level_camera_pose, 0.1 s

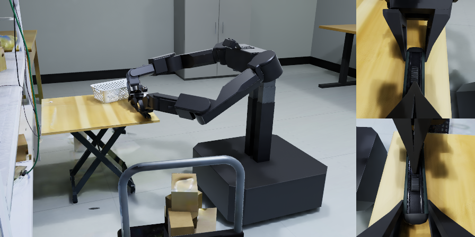R -210 672 1992, 29 69 -66, -92 0 -40, 34. L -184 662 1936, -33 63 70, 90 -1 44, 0. Camera 1200, 0 34 94, 100 0 0
R448668748529569434408500460034 L454665734467563570590499544000

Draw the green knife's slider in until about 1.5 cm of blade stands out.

R447668749528570435408500461000 L453666735466565568590501543000
